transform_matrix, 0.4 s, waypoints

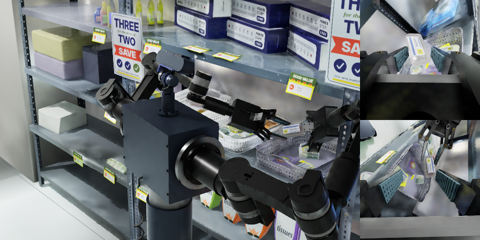R 460 -196 199, 30 76 -57, 33 48 82, 66. L 489 -69 161, 80 -48 -36, -57 -42 -71, 49. Base. Camera -706 -1292 869, 49 79 -37, 85 -53 0
right matrix: -0.895 0.326 0.305 0.460 0.434 0.476 0.765 -0.196 0.104 0.817 -0.568 0.199; gripper: 0.066
left matrix: -0.182 -0.571 0.801 0.489 -0.773 -0.421 -0.475 -0.069 0.608 -0.705 -0.365 0.161; gripper: 0.049
base: 0.000 0.000 0.000

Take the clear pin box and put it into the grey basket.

right gripper: 0.068
left matrix: -0.376 -0.582 0.721 0.450 -0.746 -0.271 -0.608 -0.127 0.550 -0.767 -0.332 0.169; gripper: 0.036
